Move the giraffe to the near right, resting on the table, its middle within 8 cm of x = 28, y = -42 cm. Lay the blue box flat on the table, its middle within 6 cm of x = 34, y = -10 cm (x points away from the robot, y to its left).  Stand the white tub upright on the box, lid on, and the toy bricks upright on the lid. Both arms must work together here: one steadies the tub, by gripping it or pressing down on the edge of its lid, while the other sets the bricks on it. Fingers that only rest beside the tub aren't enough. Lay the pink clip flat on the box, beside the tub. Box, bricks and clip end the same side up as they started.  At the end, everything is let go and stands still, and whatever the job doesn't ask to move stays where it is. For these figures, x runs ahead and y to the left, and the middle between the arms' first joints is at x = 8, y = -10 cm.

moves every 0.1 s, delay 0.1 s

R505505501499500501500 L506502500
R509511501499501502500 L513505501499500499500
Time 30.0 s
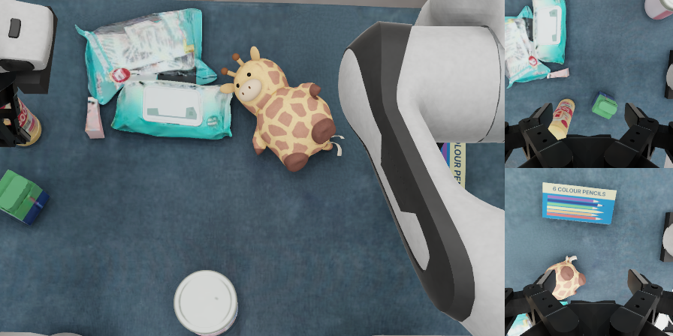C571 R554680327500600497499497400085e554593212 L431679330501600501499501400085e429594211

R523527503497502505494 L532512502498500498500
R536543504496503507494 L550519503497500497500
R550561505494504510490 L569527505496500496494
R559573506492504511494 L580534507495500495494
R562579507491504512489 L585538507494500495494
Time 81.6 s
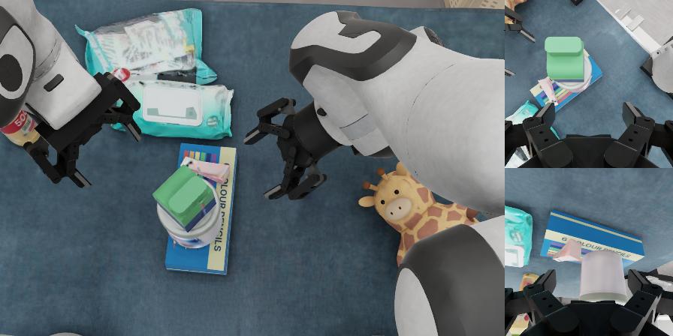C571 R505723324434572477534501406085e552587261 L458688315527593474432500427080e427592217

R499482495
R500484497
R500488498
R500493498
R500498497
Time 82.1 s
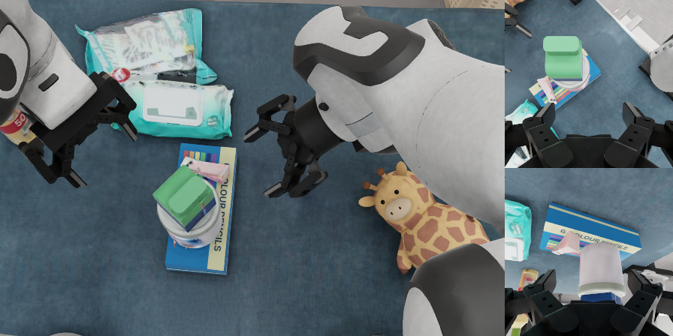C571 R504718323433570476534500406085e553587258 L457687315527593474432500427080e427592217

R500502496
R501504496
R501504497
R501503499
R500502501
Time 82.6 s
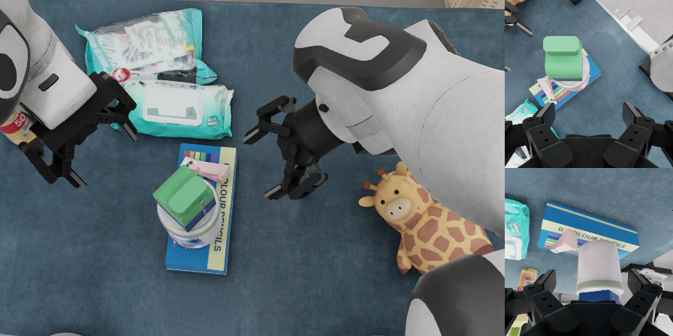C571 R504718322434570475534499406085e553586257 L457687315527593474432500427080e427592217

R500501502
R500501502
R500501502
R500501502
R500501502
R500501502
R500501502
R500501502
R500501502
hold
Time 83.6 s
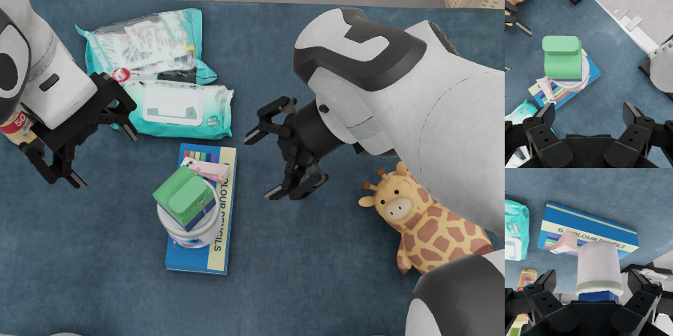C571 R505718322434571475534499406085e553586257 L457687315527593474432499427080e427592217

hold
hold
hold
hold
hold
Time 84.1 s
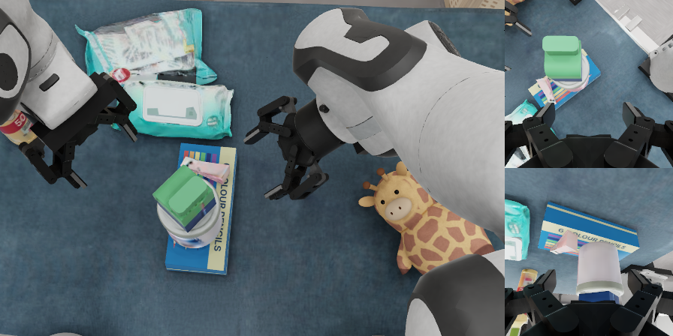C571 R505718322434571475534500406085e553586257 L457687315527593474432499427080e427592217

hold
hold
hold
hold
hold
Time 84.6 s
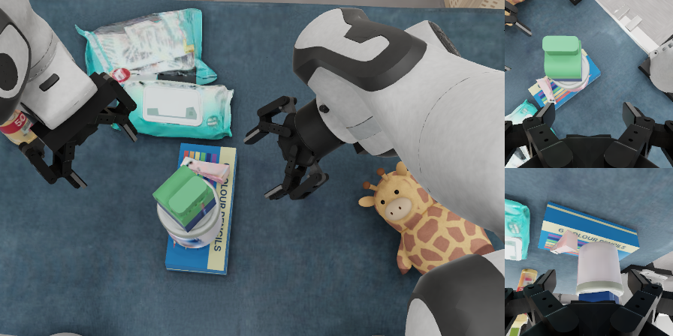C571 R505718322434571475534500406085e553586257 L457687315527593474432499427080e427592217

done
